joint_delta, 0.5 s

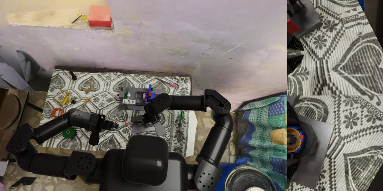R joints -95 -27 108 -114 19 -33 70, 284 -22 85, -1 1 -100, -52 85 1, 65. L joints -72 86 -90 -135 -51 -45 -32, 243 188 71, 9 -43 -90, 30 87 -39, 7. Camera 68 15 1243, 32 1 -95, 6 -100 1

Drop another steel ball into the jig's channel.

R513601413600778074262499 L451500530633603329335516
